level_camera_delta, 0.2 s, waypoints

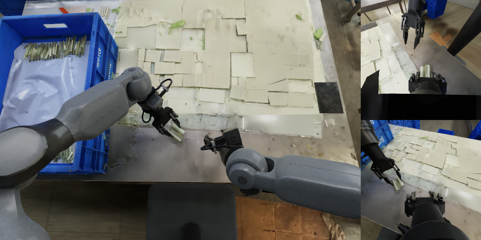R 89 782 176, -16 87 48, 95 0 32, 60. L -62 818 194, 39 86 -32, -62 -1 -79, 48. Camera 848, -5 96 28, 100 5 0

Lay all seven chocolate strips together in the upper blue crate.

R500500500500500500501 L476467508499485497496
